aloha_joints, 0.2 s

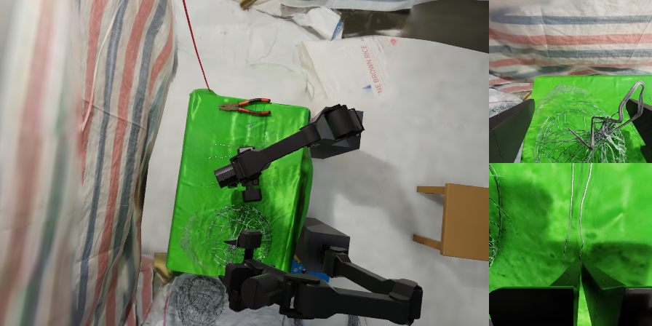R joints 31 117 82 -52 -12 17, 314 1 23, -6 21 -98, 24 -94 -22, 0. L joints -1 70 73 -43 1 -1, 355 219 279, 76 -3 -65, -3 -100 2, 86. Camera 331 11 1024, 1 -6 -100, -99 -13 0
[-0.018, 1.225, 1.276, -0.755, 0.012, -0.013, 1.00, 0.542, 2.037, 1.428, -0.899, -0.213, 0.295, 0.00]

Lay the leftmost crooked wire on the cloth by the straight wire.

[-0.018, 1.225, 1.276, -0.755, 0.012, -0.013, 1.00, 0.541, 2.049, 1.409, -0.869, -0.220, 0.304, 0.00]
